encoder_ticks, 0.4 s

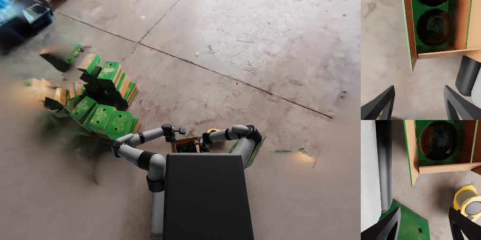R joints -98 33 -120 -114 50 36 -15, 279 -109 245, 4 2 -100, 99 11 4, 56. L joints -50 52 -69 -126 1 66 -56, 346 117 245, -7 -8 -99, -99 -12 8, 57. Camera -157 31 1484, 47 2 -88, 2 -100 -1
934,2419,687,750,2617,2453,1880,56,1479,2637,1262,615,2060,2804,1406,57

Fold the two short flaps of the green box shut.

1001,2392,728,734,2606,2497,1913,45,1501,2565,1283,681,2068,2822,1395,45
